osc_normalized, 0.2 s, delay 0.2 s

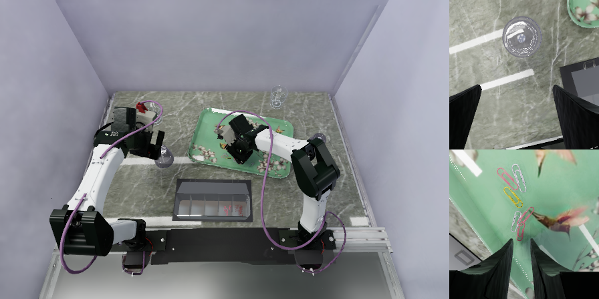R 324 -69 34, 24 31 -92, 80 -60 1, 20. L 290 276 168, 54 -16 -83, -29 -96 -1, 86. Camera -178 6 948, 52 -1 -86, -1 -100 1

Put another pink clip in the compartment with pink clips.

[0.001, -0.004, -0.001, 0.000, 0.000, 0.000, 0.54, 0.000, 0.000, 0.000, 0.000, 0.000, 0.000, -1.00]
